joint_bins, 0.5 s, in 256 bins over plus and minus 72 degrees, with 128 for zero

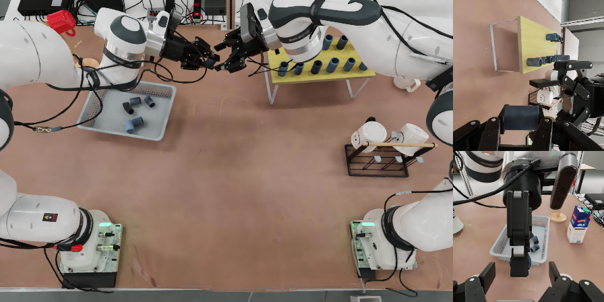R joints 21 23 22 -101 71 142 -105, 514 61 327, -1 87 -50, 100 2 1, 76. L joints -5 12 -27 -118 -76 135 25, 511 72 314, 2 -87 -50, 1 -50 87, 42. Camera -91 18 1046, 36 1 -93, 0 -100 -1

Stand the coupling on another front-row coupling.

130 129 128 130 127 129 130 219 128 128 128 128 128 128 128 5
